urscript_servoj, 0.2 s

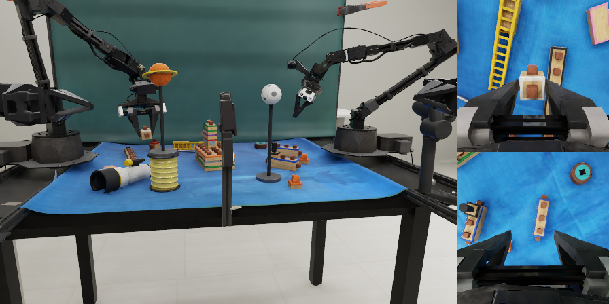R joints -24 -51 62 -2 49 2, 87 -290 163, 22 45 -86, 91 -42 1, 56. L joints 32 -9 43 -18 59 114, 89 227 101, -24 -11 -97, -29 96 -4, 31. Camera -979 107 274, 96 -14 -22, -15 -99 0
servoj([-0.4114, -0.8899, 1.0748, -0.0383, 0.8633, 0.0376]) # right
rq_move(4) # right
servoj([0.5515, -0.1510, 0.7515, -0.3091, 1.0272, 1.9982]) # left
rq_move(116) # left

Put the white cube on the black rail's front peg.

rq_move(1) # right
servoj([0.5045, -0.1748, 0.8572, -0.3258, 0.9715, 2.0119]) # left
rq_move(163) # left
